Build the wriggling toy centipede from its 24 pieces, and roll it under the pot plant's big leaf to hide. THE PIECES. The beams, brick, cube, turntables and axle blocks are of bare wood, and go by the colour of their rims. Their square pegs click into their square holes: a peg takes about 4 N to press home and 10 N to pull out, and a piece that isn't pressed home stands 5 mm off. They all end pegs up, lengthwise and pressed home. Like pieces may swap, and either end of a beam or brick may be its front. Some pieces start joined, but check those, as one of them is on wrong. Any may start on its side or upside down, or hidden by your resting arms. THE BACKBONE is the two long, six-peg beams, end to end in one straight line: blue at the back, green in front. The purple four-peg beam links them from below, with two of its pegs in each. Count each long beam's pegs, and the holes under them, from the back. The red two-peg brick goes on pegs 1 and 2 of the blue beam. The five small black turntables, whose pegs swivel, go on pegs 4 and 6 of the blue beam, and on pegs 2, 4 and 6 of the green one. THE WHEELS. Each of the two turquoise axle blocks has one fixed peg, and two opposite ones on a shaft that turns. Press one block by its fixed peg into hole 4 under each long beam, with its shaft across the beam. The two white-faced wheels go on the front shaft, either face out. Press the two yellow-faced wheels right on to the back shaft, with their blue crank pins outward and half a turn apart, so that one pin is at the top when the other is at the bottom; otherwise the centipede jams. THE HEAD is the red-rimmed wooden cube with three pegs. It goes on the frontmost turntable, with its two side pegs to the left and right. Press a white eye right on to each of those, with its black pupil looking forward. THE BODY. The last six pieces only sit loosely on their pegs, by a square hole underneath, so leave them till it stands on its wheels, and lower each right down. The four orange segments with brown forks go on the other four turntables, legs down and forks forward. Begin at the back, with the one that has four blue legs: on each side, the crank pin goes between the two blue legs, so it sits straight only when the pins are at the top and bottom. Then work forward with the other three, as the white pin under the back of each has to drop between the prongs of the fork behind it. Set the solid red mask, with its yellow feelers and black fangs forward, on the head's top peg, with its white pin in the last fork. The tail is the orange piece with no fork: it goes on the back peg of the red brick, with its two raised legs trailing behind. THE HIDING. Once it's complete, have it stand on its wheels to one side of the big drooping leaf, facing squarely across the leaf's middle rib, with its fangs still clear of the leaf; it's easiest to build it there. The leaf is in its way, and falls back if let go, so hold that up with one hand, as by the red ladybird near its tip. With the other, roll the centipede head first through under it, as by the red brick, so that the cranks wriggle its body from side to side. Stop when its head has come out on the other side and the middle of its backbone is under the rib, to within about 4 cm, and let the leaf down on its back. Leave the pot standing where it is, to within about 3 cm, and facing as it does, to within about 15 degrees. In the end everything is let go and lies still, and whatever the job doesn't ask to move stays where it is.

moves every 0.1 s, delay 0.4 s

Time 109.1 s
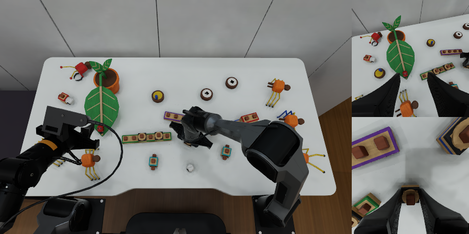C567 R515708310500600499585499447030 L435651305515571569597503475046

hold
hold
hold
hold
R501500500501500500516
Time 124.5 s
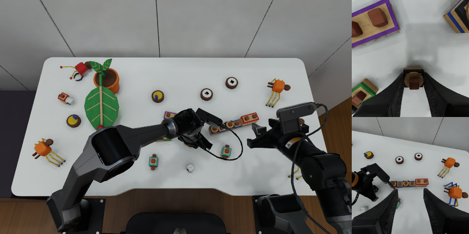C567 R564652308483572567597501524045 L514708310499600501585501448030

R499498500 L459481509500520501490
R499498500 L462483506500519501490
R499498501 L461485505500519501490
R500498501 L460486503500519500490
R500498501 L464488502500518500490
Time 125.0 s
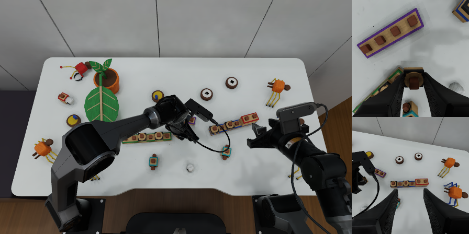C567 R564652308483572567597501524045 L499698315499600502573502432030

R500498501 L463490501500519500490
R500498501 L463492500500520499490
R500498501 L467493499500518499490
R499498501 L466496497500518499490
R499498500 L465498495501519499490
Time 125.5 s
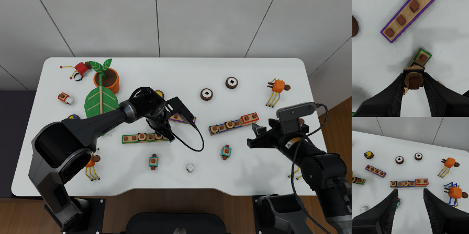C567 R564652308483572567597501524045 L483694317498600502555503416030

R499498501 L470498495501517499490
R500498501 L471501494501517498490
R500498501 L473502494500517498490
R500498501 L474503493500516499490
R500498501 L482502494500513499490
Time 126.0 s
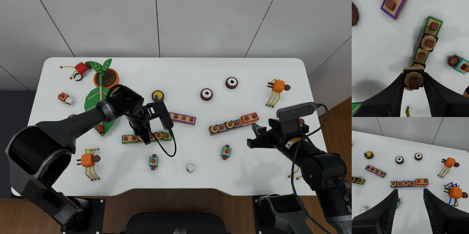C567 R564652308483572567597501524045 L467693316497600501533502406030

R500498501 L488504495501509498490
R500498501 L491506496501507498490
R499498500 L493507497501506498490
R499498500 L495506497500505499490
R499498501 L497504497500504499490
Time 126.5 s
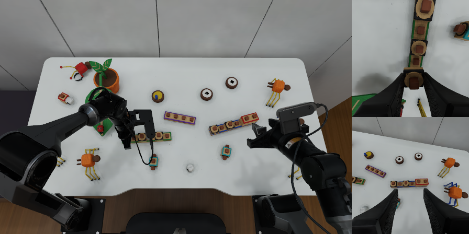C567 R564652308483572567597501524045 L458695314498600501515501401030

R500498501 L497504497500504499490
R500498501 L496505497500504499490
R500498501 L496506497500504499490
L497504498500503499490
R500498501 L499502498
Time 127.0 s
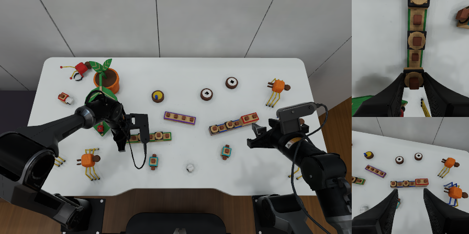C567 R564652308483572567597501524045 L455698313499600502509502400031

R499498500
R499498500 L501500498
R499498501 L501500498
R500498501 L501500498
R500498501 L501499499
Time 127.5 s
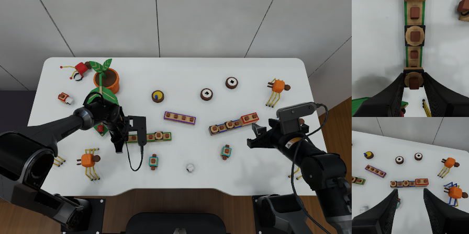C567 R564652308483572567597501524045 L453700313499600502506502400031

R500498501
R500498501
R500498501
R499498501
R499498500
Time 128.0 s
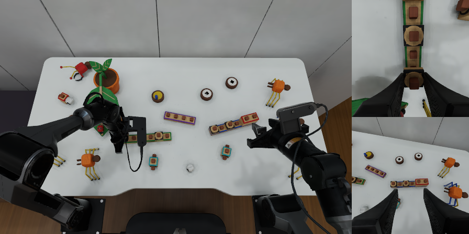C567 R564652308483572567597501524045 L453700312499600502505502400031

R500498501
R500498501
hold
R499498500
R499498500
R500498501
R500498501
hold
R499498500
R500498500
R500498501
R500498501
R499498500
R499498500
R500498501 L500502500
L500504500500499500490
R500498501 L499504499
R499498500 L499504499
R499498501 L499504498
R499498501 L499504497
R500498501 L499504497
L499504497
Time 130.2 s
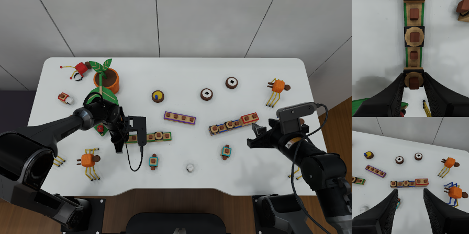C567 R564652308483572567597501524045 L454700313500600503506503400031

R500498501 L499504496
R500498501 L499504496
L499504496
L499504496
R499498500 L499504496
R499498500 L499503497
L499503498
L499502498
L499502498
L499502499
L500502499
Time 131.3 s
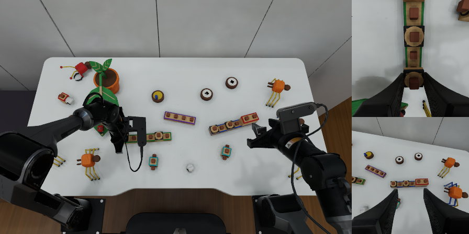C567 R564651308483572567597502524045 L453700312500600502506502400031

L500502499
L500502499
L500502499
L500502499
L500502499
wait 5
L500502500
L499504500499500500490
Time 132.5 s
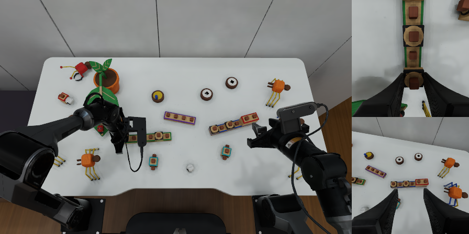C567 R564651308483572567597502523045 L453701312500600502506502400031

L499503500
hold
hold
hold
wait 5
L501501500
